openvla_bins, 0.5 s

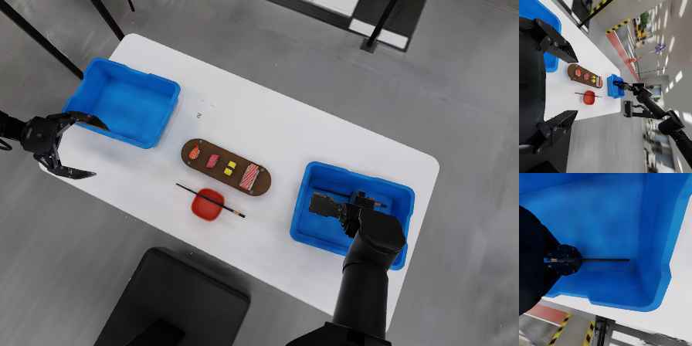R 291 80 801, 24 -13 96, 22 -96 -19, 5. L -366 -47 635, 89 25 38, -22 97 -12, 104. Camera 820, -1 -24 -97

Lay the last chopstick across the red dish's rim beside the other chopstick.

114 112 54 120 126 135 0 128 128 128 128 128 128 255
